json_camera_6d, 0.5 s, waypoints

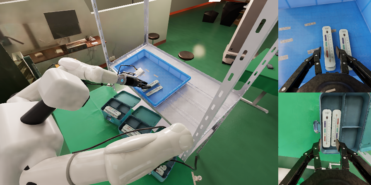R 104 416 793, -7 61 79, 62 -59 52, 43. L 69 -55 1067, 70 10 71, 52 62 -59, 44. Camera 1047, 0 -69 -72
{"right": {"position": [0.104, 0.416, 0.793], "rotation": [-0.782, -0.523, 0.338, 0.619, -0.593, 0.515], "gripper": 0.043}, "left": {"position": [0.069, -0.055, 1.067], "rotation": [0.499, -0.778, -0.381, 0.517, 0.620, -0.589], "gripper": 0.044}}

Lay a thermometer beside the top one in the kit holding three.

{"right": {"position": [0.104, 0.416, 0.793], "rotation": [-0.782, -0.523, 0.338, 0.619, -0.593, 0.515], "gripper": 0.044}, "left": {"position": [0.071, -0.051, 1.070], "rotation": [0.501, -0.776, -0.382, 0.516, 0.622, -0.589], "gripper": 0.041}}
